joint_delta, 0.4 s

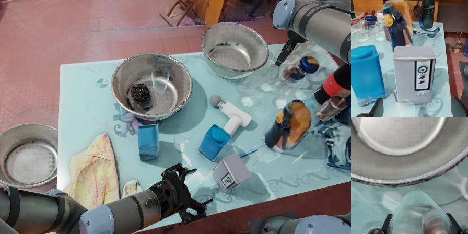R joints -98 -116 -87 -67 90 -51, 621 -609 119, 0 0 -100, 68 -74 0, 70. L joints -133 -120 -143 53 60 15, 193 -161 119, 21 -88 -42, -97 -23 0, 88. Camera 78 4 751, 47 -18 -86, -20 -97 9

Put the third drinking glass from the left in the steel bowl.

R517562582357500532460
